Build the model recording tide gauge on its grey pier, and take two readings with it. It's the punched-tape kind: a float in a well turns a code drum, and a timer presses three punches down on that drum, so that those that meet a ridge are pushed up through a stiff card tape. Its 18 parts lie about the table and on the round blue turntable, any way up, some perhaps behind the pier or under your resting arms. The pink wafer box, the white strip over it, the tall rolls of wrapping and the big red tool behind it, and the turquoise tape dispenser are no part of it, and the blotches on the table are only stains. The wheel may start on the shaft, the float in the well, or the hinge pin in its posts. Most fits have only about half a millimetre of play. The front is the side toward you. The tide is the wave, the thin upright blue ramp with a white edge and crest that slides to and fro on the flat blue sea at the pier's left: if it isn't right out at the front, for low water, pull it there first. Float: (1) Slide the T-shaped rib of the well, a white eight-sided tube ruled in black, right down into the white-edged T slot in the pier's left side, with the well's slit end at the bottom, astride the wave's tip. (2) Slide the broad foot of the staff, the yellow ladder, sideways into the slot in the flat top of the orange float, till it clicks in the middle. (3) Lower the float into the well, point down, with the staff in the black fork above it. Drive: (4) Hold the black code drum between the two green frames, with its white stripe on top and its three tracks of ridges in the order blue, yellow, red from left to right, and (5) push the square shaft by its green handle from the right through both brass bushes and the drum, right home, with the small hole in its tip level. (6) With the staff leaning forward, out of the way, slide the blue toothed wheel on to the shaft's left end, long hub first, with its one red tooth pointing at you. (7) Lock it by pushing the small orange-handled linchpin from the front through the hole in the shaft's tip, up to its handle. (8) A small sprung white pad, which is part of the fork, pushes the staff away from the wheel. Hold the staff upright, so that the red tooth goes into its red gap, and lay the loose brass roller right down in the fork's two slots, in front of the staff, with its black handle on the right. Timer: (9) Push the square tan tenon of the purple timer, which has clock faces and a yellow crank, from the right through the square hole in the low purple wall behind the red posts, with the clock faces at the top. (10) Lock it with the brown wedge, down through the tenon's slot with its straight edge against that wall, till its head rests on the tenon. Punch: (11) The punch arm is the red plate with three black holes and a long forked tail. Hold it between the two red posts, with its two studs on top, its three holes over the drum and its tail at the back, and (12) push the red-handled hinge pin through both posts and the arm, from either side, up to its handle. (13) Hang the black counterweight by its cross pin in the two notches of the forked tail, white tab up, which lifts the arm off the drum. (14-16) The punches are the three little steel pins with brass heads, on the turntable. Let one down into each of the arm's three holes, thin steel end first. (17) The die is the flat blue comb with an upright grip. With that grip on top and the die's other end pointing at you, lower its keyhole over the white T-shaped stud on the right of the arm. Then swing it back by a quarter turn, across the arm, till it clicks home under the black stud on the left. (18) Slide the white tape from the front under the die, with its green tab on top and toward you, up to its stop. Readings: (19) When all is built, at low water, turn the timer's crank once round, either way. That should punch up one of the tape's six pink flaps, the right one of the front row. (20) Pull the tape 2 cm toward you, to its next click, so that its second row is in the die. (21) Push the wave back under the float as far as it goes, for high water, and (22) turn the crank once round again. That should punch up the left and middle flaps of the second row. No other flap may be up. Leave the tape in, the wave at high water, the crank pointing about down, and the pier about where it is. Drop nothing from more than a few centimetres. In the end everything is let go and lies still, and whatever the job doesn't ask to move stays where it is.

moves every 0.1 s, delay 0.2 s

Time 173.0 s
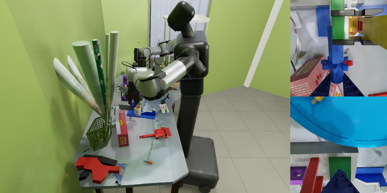C535 R488693557495597475598500482000e541630621 L477693496490599514597512481019e504608428

L501500503
L500500504
L500500504
L501501504
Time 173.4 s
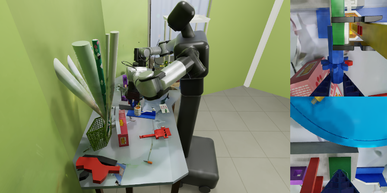C535 R488693557495597475598500482000e541630621 L477692497490599514598512481019e503608429

L501500504
L500500503
L500500503
L501500504
